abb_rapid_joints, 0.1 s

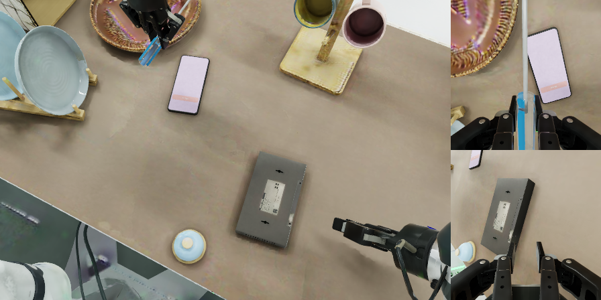R joints 8 -17 10 -156 75 137 -60, 384 -131 84, 13 70 -71, 39 -69 -61, 30. L joints -6 3 2 -116 -4 119 1, 561 355 138, 0 -3 -100, -1 -100 3, 22. Camera 155 -4 760, 36 18 -92, 45 -89 0
T_ROB_R: MoveAbsJ [8.0,-17.1,9.8,-156.4,75.5,137.1,-60.4], vmax, fine, tool0;
T_ROB_R: g_MoveTo 30.3;
T_ROB_L: MoveAbsJ [-5.6,2.9,1.7,-116.3,-3.8,119.2,0.8], vmax, fine, tool0;
T_ROB_L: g_MoveTo 21.9;

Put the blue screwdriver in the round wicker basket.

T_ROB_R: g_MoveTo 30.1;
T_ROB_L: MoveAbsJ [-3.8,7.7,3.4,-109.5,-2.2,116.8,3.5], vmax, fine, tool0;
T_ROB_L: g_MoveTo 0.1;
